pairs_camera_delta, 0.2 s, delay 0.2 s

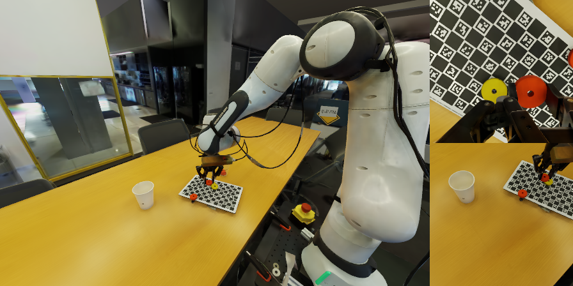R -30 197 765, -6 93 37, -96 4 -27, 37. Camera 591, 3 -90 -43

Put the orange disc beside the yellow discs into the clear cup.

position x=+35 y=-63 z=+36 rotation rx=+1.5 ry=-0.7 rz=-1.3 grip=-37
